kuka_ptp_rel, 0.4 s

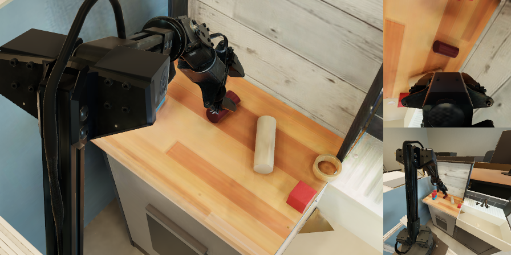R joints 24 26 13 -35 36 -62, 385 106 92, 42 -21 -88, 86 41 31, 47. Camera 9 -132 657, 43 35 -83, 64 -77 0

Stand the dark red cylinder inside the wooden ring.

PTP_REL {A1 1.02, A2 -0.22, A3 3.75, A4 -9.06, A5 -5.09, A6 -5.61}
GRIP(47.8)
